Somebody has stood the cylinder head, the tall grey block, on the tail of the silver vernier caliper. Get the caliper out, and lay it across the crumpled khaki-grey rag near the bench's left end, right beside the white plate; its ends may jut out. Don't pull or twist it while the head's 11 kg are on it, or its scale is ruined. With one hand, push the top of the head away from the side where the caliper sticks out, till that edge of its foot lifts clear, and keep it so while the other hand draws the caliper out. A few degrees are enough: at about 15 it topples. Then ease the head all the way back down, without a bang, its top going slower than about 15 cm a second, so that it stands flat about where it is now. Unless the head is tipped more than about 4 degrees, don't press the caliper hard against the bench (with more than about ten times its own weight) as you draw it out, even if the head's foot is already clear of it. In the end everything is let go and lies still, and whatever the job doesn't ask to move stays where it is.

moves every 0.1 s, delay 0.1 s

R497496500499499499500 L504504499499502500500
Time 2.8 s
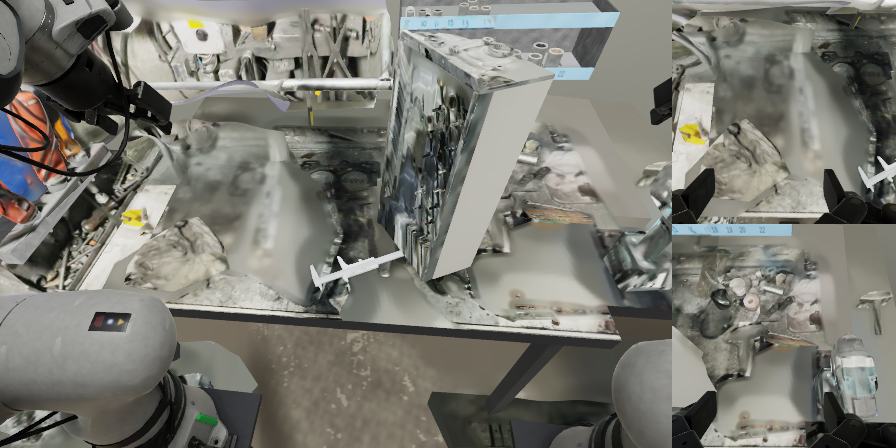C549 R611578357506586550599499488089e581533207 L420585376506589545599498490089e423531227

R493492501 L507507499499503501500
R484481502497497498491 L517517498498507502494
R477475503495496497491 L523524498497511503494
R465466505492494496481 L533535497495514504488
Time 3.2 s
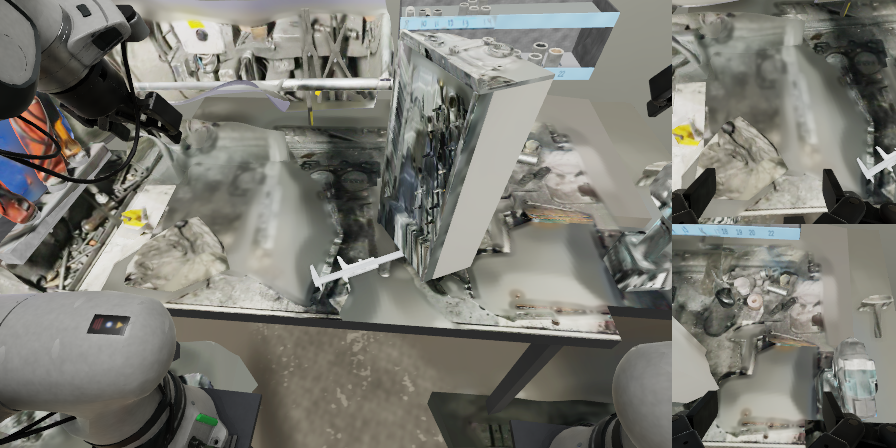C549 R606572357507588547600496493080e582531209 L426591375508591541598501479083e420530229

R458463507491493495489 L538539497494517505493
R451466510491493494478 L543542496494518505486
R449470512491493494487 L542542496494518504492
R445479514490492494475 L542543496494519505487
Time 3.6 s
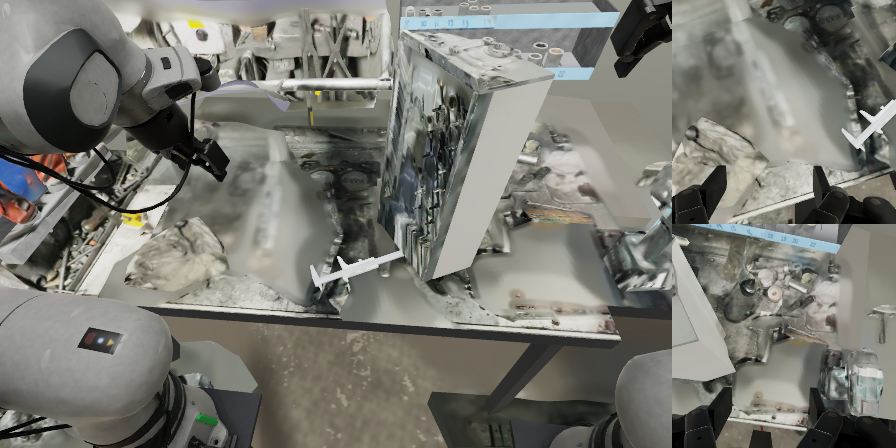C549 R586558361511592537599486506058e584522219 L443609372510595529588505453067e415521239

R444482515490492494485 L542543496493519505493
R443490517491493494476 L543543496493518505487
R443495518491493494483 L542542497494518505492
R443499519491493494477 L543542497494519505486
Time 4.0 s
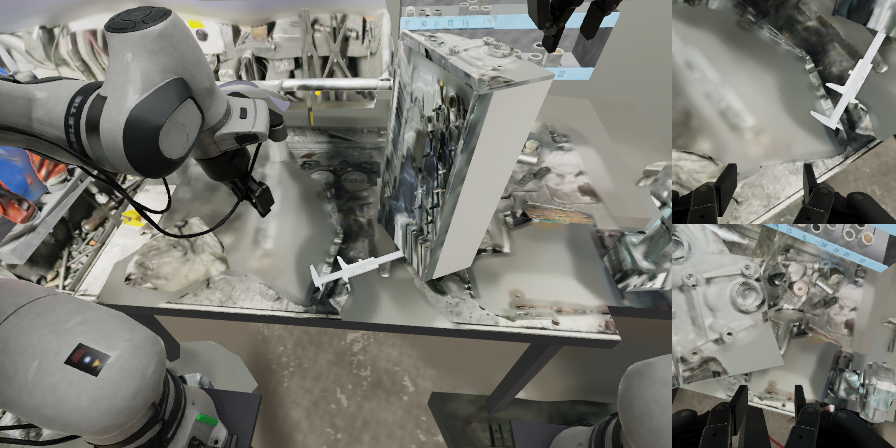C549 R561554367515595526596479521038e582512237 L460628370508598516570506429053e416510262

R443500520491493494482 L542543496493519505493
R444500519492494494480 L542542497493518505487
R445500518492494494489 L541540497494517505493
R455499516493494495483 L533533498495514504488
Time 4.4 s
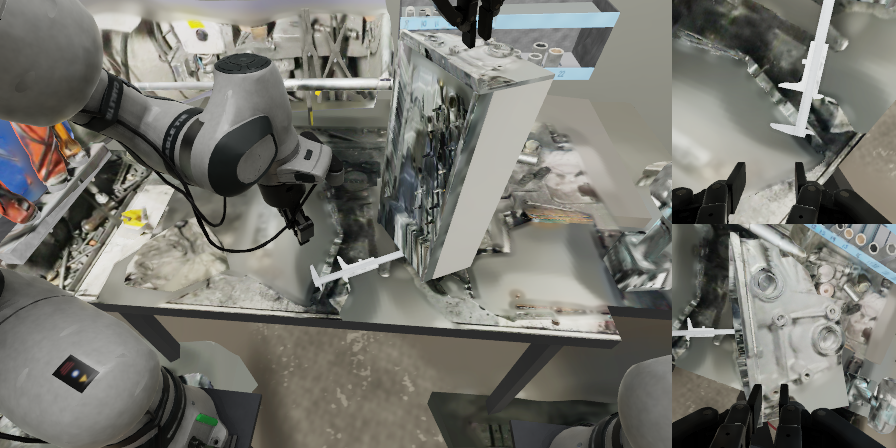C549 R537555375521596516591474534010e578506259 L478646367503600504547502412040e426505287

R463499514494496496492 L527527499496512503493
R478499508497498497491 L516516500498508502494
R485499504498498498500 L511510499499505501500
R495499501 L504503500
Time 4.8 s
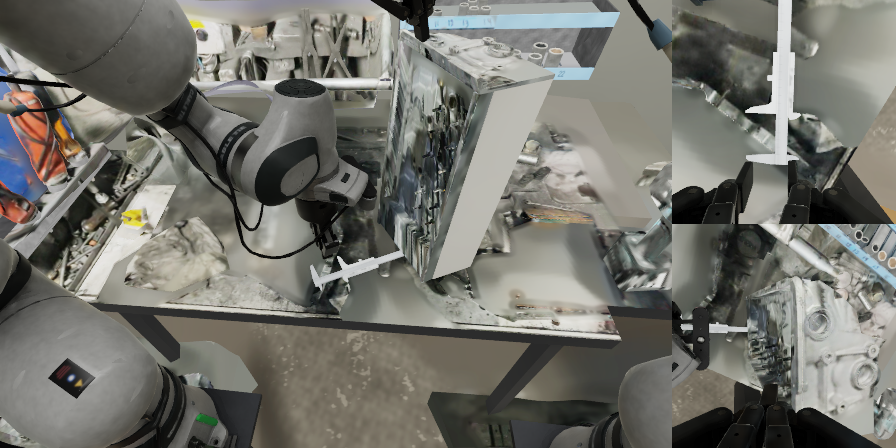C549 R525555379525596511588473540000e576505274 L486655366500600500535500406032e434506300

R498499501
hold
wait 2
R501504500 L501505500
R502510500 L501510499
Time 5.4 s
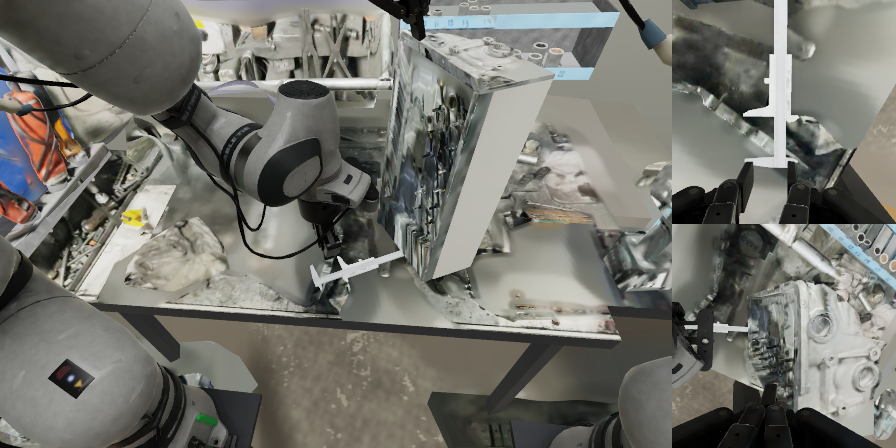C549 R525555379525596511588473540000e576505275 L486655366500600500534500406032e435507302

R504524499 L501518499
R505533499 L502522498
R508534499 L502524498
R509530500501501500500 L503524499
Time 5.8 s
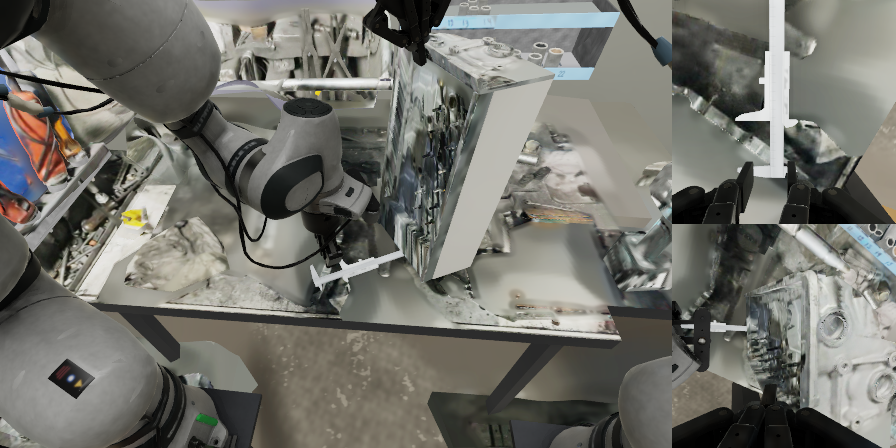C549 R527567379525596511587472540000e576505273 L487664366500600500534500406032e439509309

R513515503 L503523500
R515504506 L502523500
R517495507 L501520500
R515497506 L501518500
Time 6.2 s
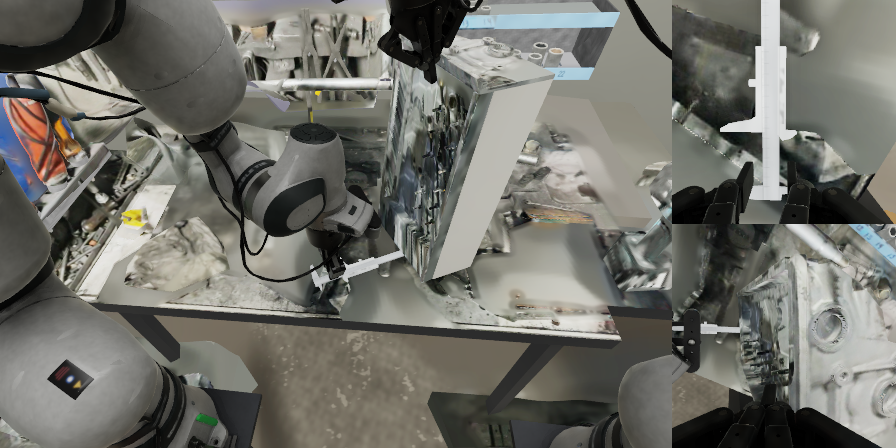C549 R532571381525596510588473539000e577505271 L488674365500600500534500406032e444513317

R519497508 L501512501
R524496510 L501509500
R525496511 L500506501
R521498510 L500506500
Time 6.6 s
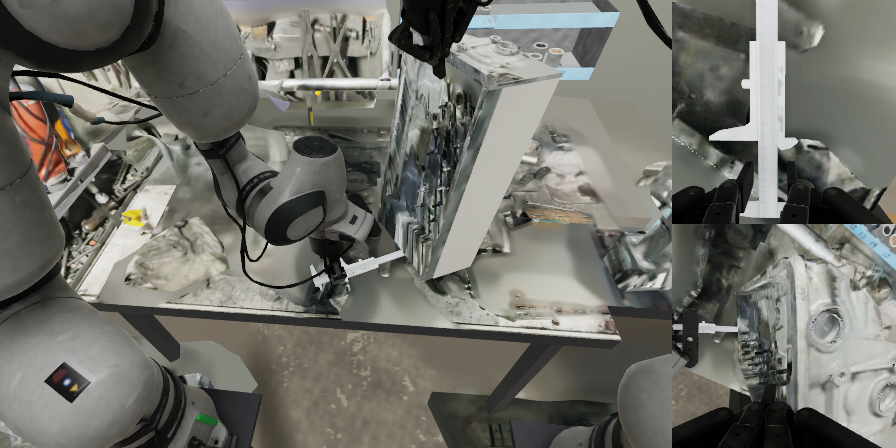C549 R537570382524596510588474539000e577505270 L488678365500600500534500406032e446515321

R513499507 L500504501
R500500500500500500500 L500500500
R500500500
R502500501
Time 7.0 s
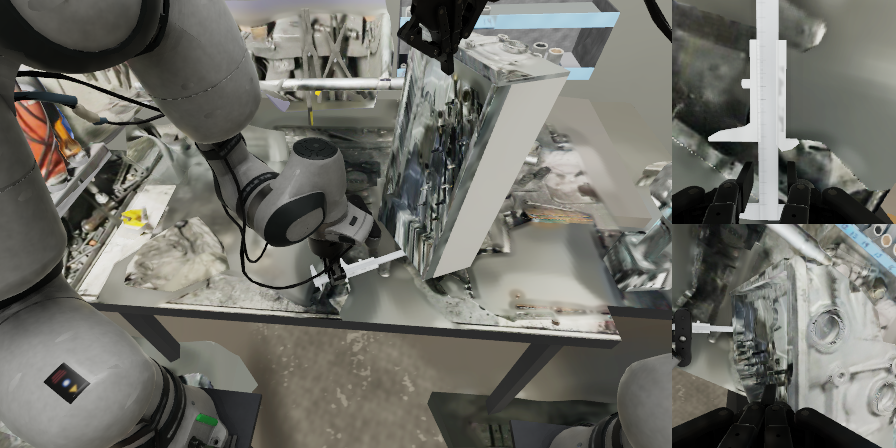C549 R536570382523597510588475540000e577505270 L488678365500600500534500406032e447516322

R509499504
R512498505
R511499504
R509499504
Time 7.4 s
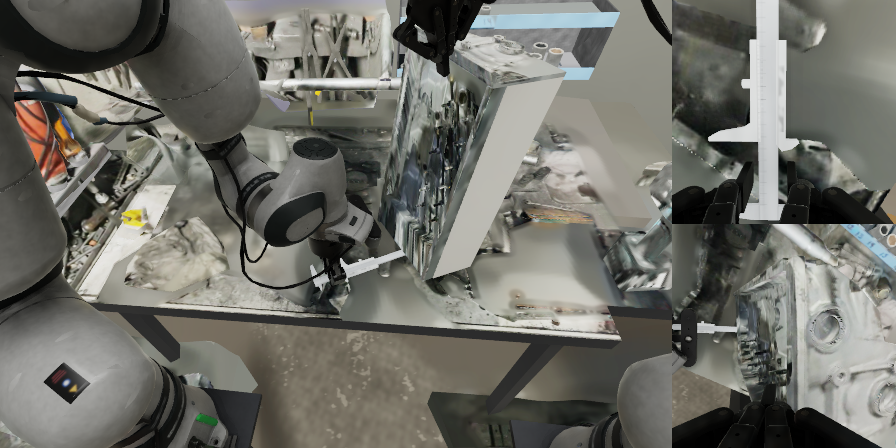C549 R536570382523597510588475539000e577505270 L488678365500600500534500406032e446515322

R509499503
R509499503
R512498505
R516498507 L499499501
R515498506 L499499501500500501468
R512498505 L499499500500500501468
R507499503 L500500500500500500471
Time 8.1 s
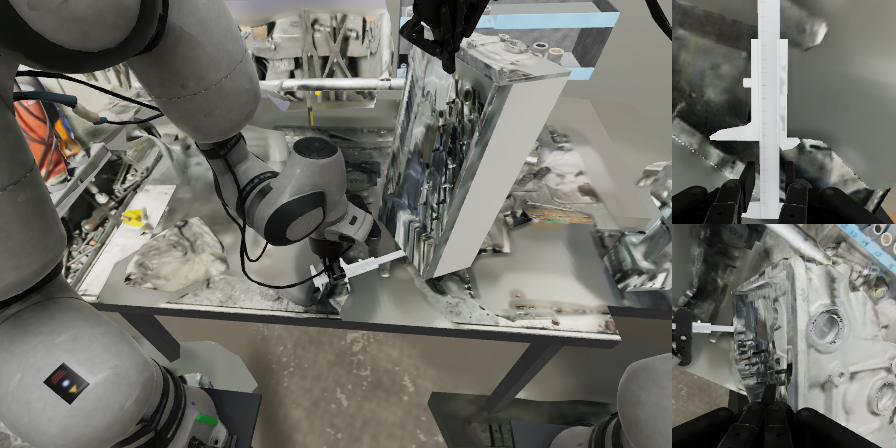C549 R539569383524597510588474539000e577505271 L488678365500600500535500406019e446515322

R506500503 L500500500500500500481
R507500503 L499500500500500500484
R508499504 L500500500500500500484
R508499504 L500500500500500500484
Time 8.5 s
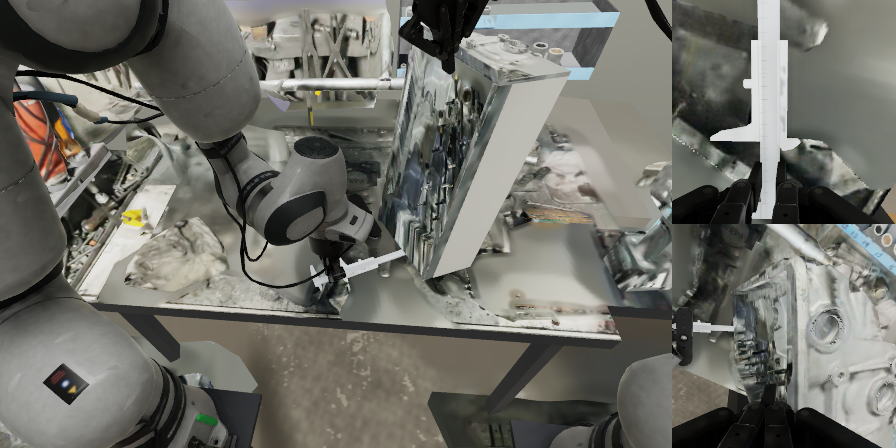C549 R538569383524597510588474540000e577505271 L487678365500600500535500406016e446515321

R508499504
R508500504
R508499504
R508500504
R508500504 L496500498
R508500504 L491500496
R508500504 L479499492
R508500504 L471498491
R508500504 L468497489
R508500504 L470497490
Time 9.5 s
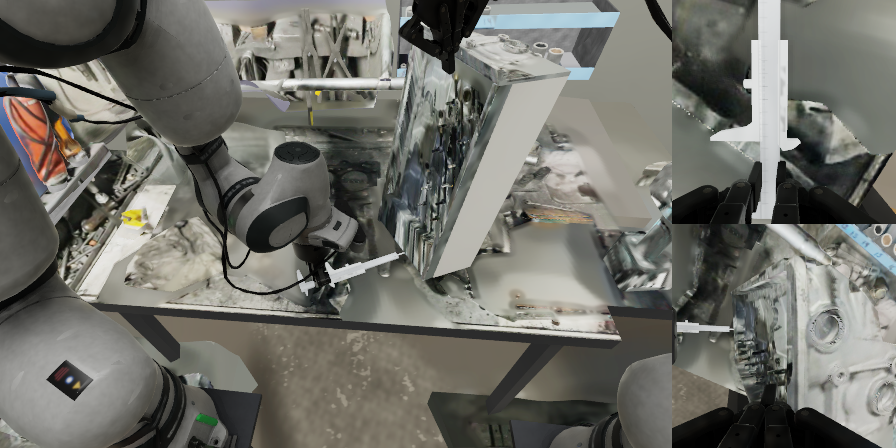C549 R538569383524597510588474540000e577505271 L477677361499600500535500406016e442513319

R508500504 L472494491
R508500504 L471491493500499499490
R508500503 L476481498500496499490
R508500503 L480473501500494500490
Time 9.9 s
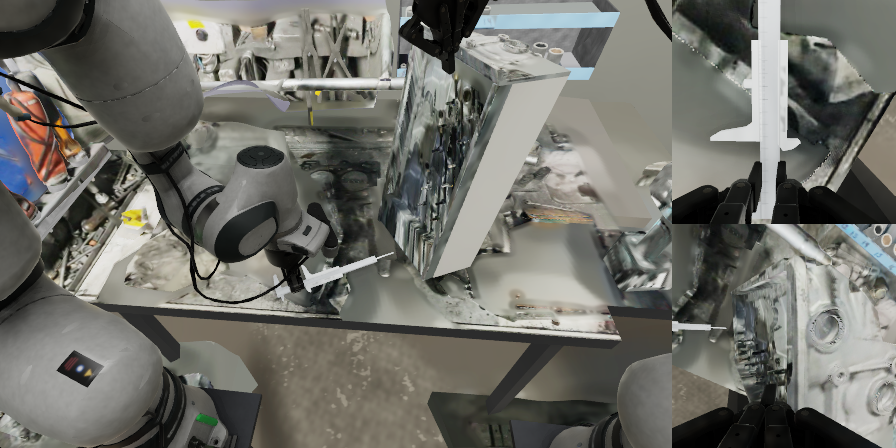C549 R538569383524597510588474540000e577505271 L465674358500600500537499407016e436509312

R508500503 L489476502500496501490
R508500503 L494485501
R508500503 L497497500
R508500503
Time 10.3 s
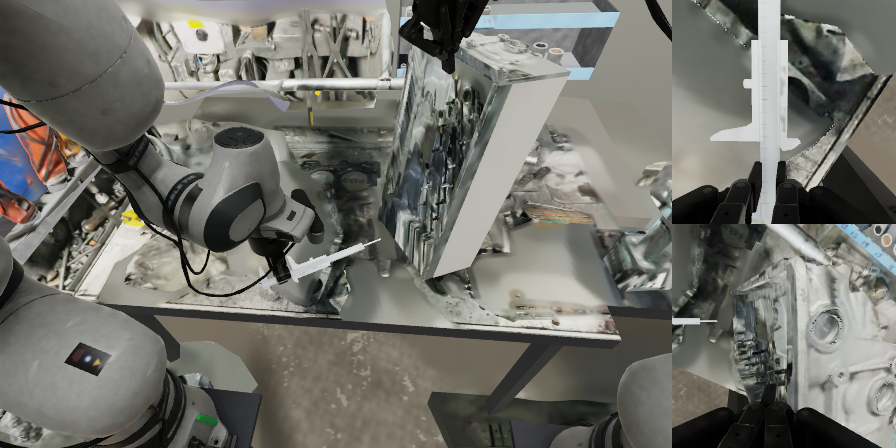C549 R538569383524597510588474540000e577505271 L461667359500600500541500409016e432506302

R508500503
R508500503
R508500503
R508500503
R508500503
R508500503
R508500503
R508500503
R508500503
R508500503
R508500503
R506500502 L496499502500498500490
R503501501 L491498503500497500490
R500502500 L479496507500494500490
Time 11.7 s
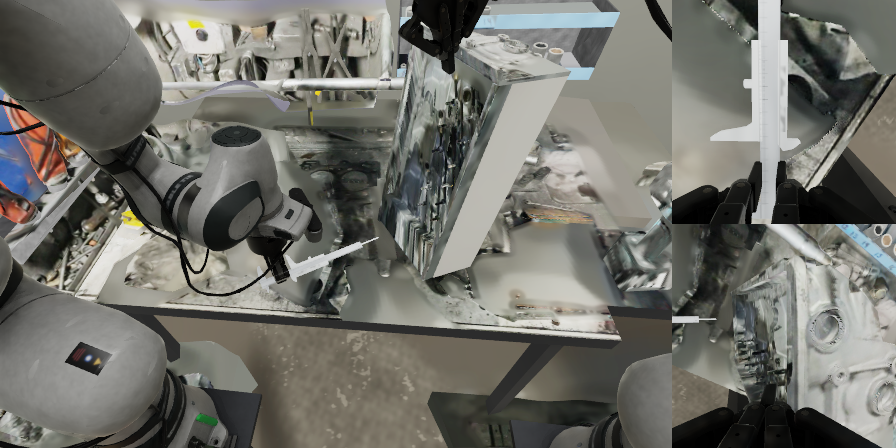C549 R538569383524597510588474540000e577505271 L459666360500600500543500410016e431506301

R498503499 L470494508500492500490
R499503499 L457491512500489500490
R500503499 L451490514500487500490
R501503499 L445490515500486500490
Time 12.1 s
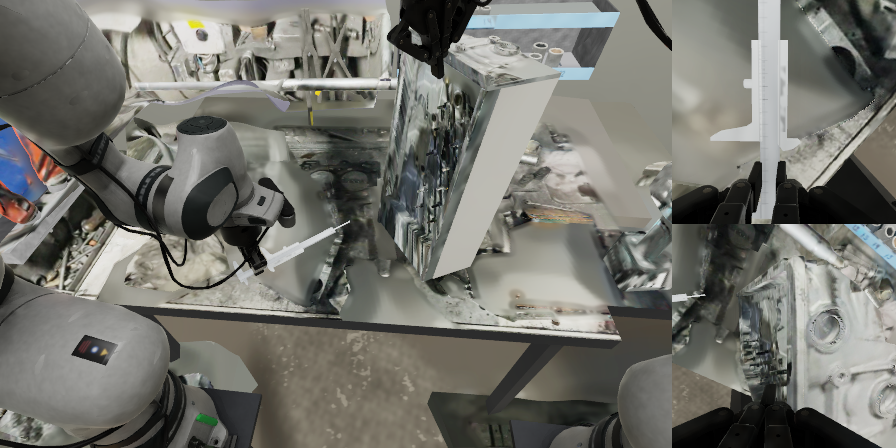C549 R533570381523597510588475540000e577505271 L443663365500600500558500418016e427505298

R501504499 L444491514500486500490
R501503499 L443494512500486500490
R502503499 L442497509500485501490
R503503499 L441501505500485501490
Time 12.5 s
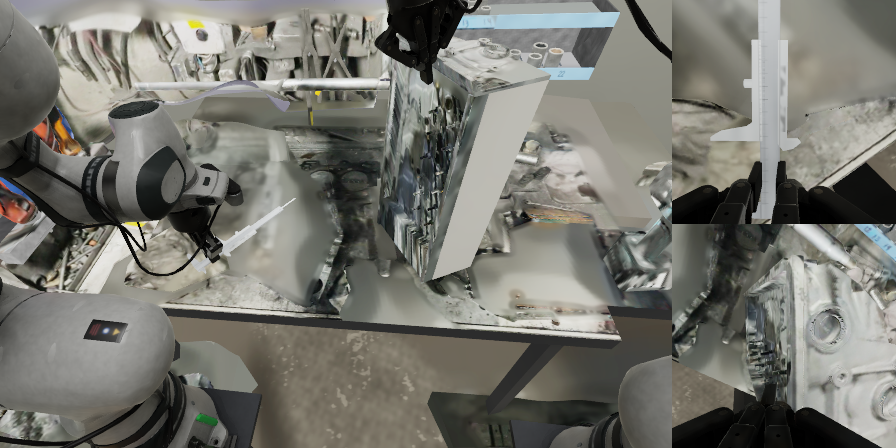C549 R529571380523597510588475540000e577505271 L418660369501600500575499434016e421505296

R504502499 L442504503500486501490
R504502499 L447506502500487500490
R504502500 L451506502500488500490
R504501500 L465514502500493500490
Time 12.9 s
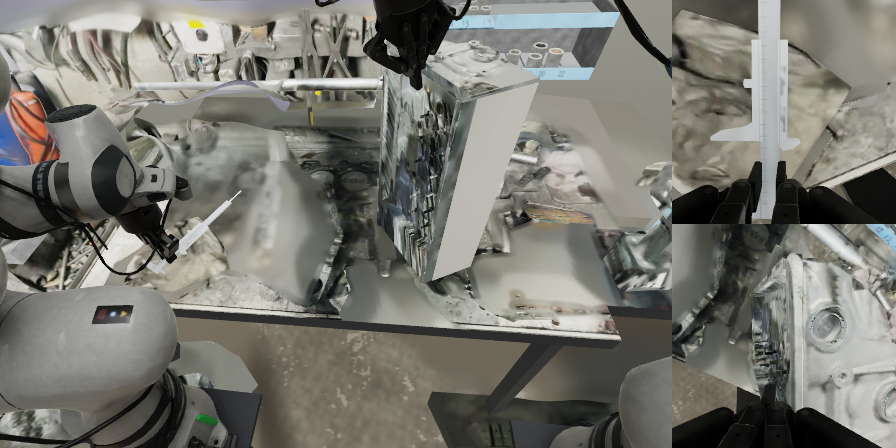C549 R525573378523597510588475540000e576505271 L395661370501600500588499452016e417506302

R503501499 L476522502500497501490
R499501498 L488526501
R495501497 L492522502
R492500497 L496514502
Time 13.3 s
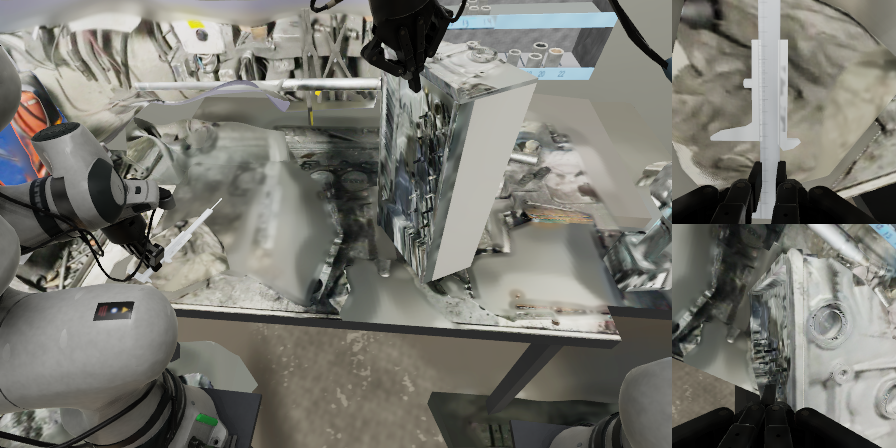C549 R525573377524596510588474539000e576505272 L387670370500600499589500454016e414509312

R494500497 L499511501
R497500499 L500506501500500500524
L500503501500500500524
L500501501500500500524
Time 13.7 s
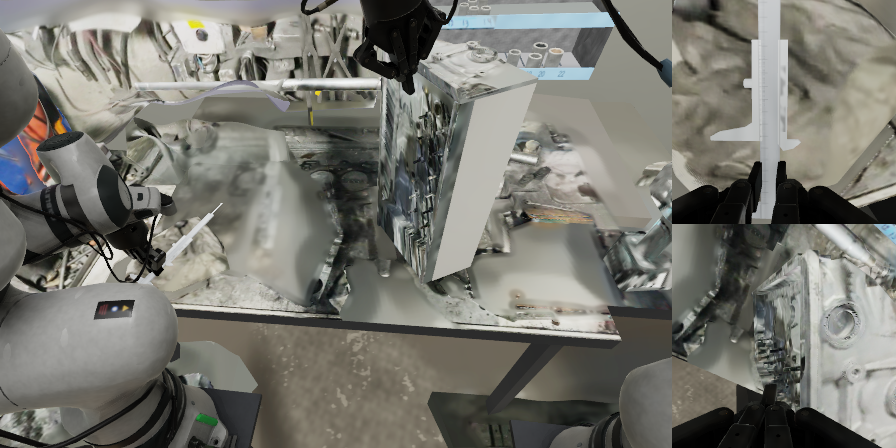C549 R523573376525596510588473539000e576505272 L387673370500600500589500454025e414510317

L501501499500500500515
L501501499500500500506
hold
hold
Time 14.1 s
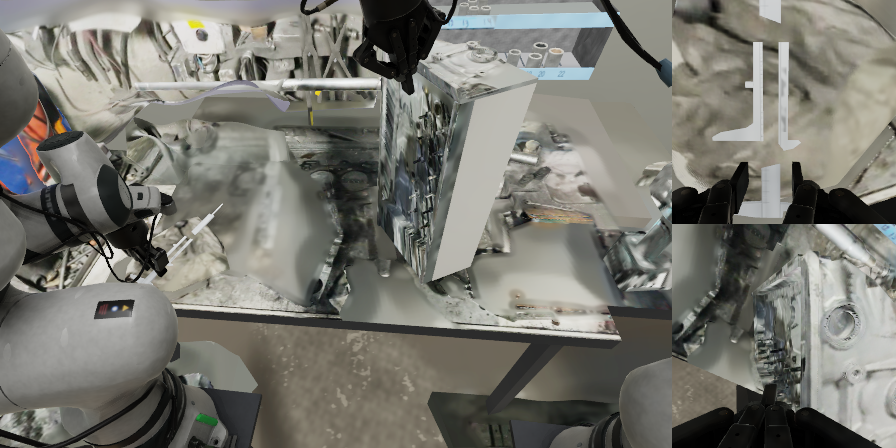C549 R523573376525596510588473539000e576505272 L387673370500600500589500454040e414510316

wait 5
R499496499 L500495500
R498492499 L500490500
R496481498 L499475499
R494474497 L499464497
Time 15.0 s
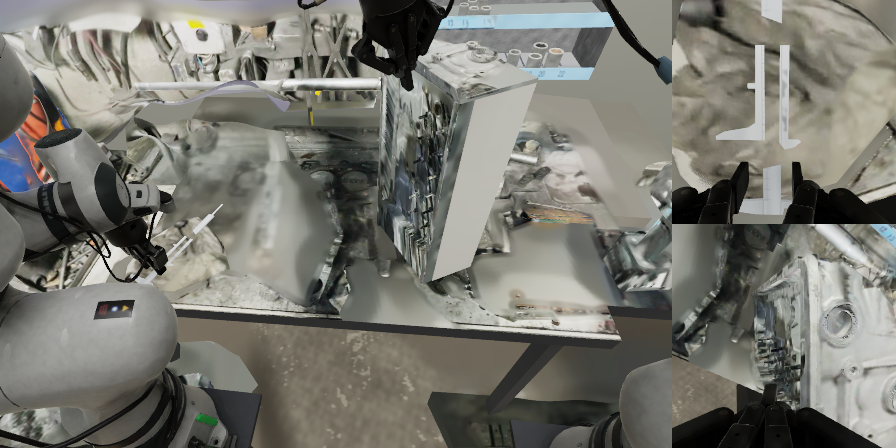C549 R522569376525596510588473539000e576505273 L387669371500600500589500454040e415508310

R492470497 L498458494
R492471497 L498460491
R495480498 L497474492
R497488498 L498484495
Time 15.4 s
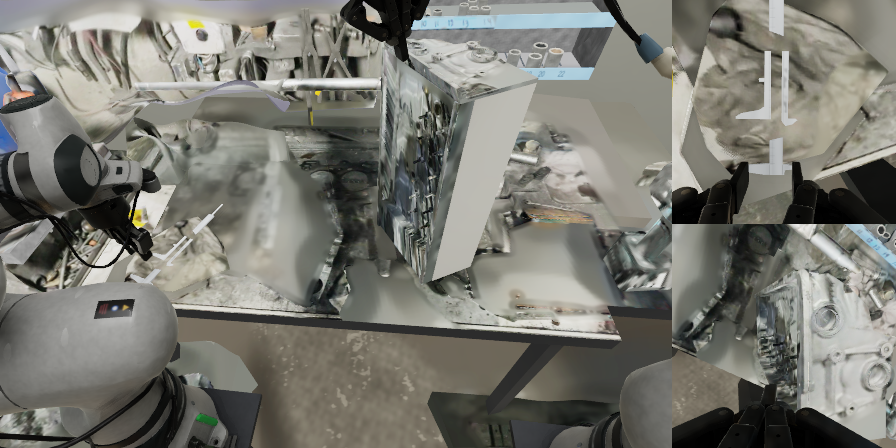C549 R519557375524596510588473539000e575505275 L386653369500600500589500454040e416505293

R499497499 L499496498
L500498499
hold
hold
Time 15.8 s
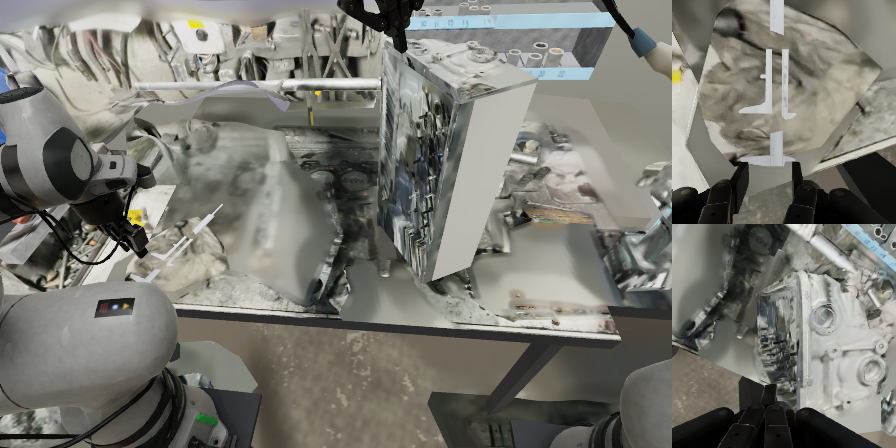C549 R519557374525596510588473539000e575505275 L386652368500600500589500454040e417504289

hold
hold
hold
hold
hold
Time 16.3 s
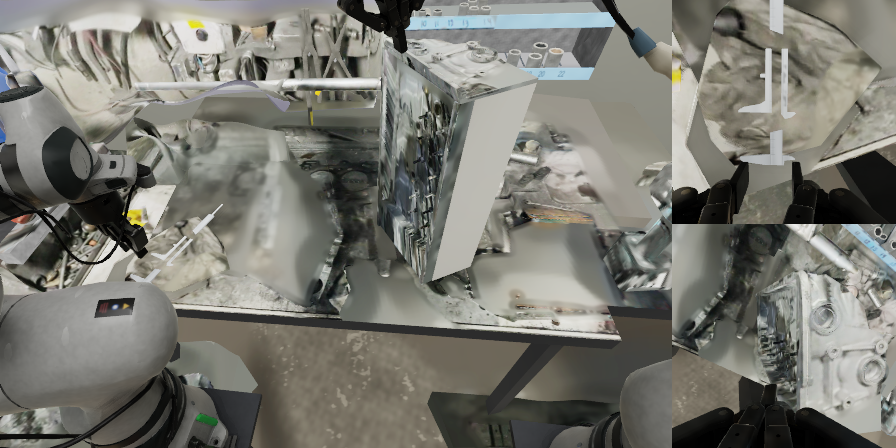C549 R519557374525596510588473539000e575505275 L386652368500600500589500454040e417504289

hold
hold
hold
hold
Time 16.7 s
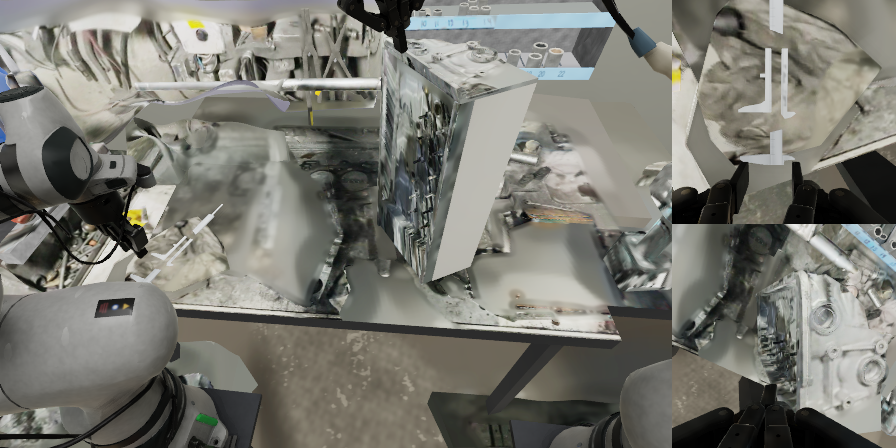C549 R519557374525596510588473539000e575505275 L386652368500600500589500454040e417504289

hold
hold
hold
hold
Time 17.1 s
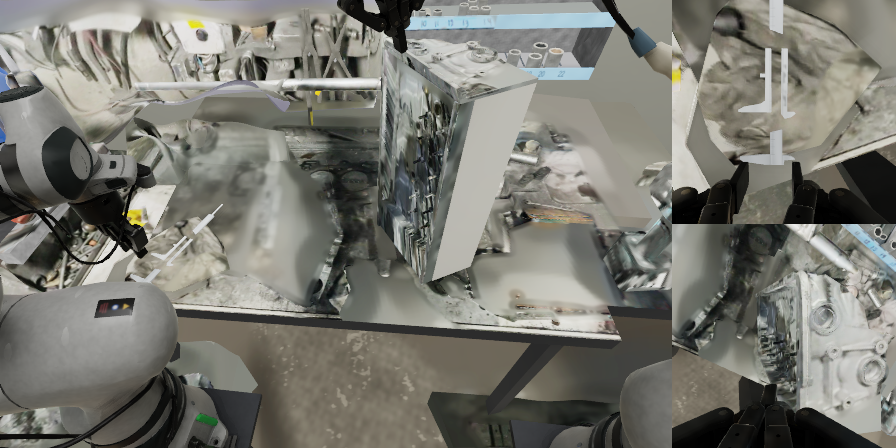C549 R519557374525596510588473539000e575505275 L386652368500600500589500454040e417504289

done
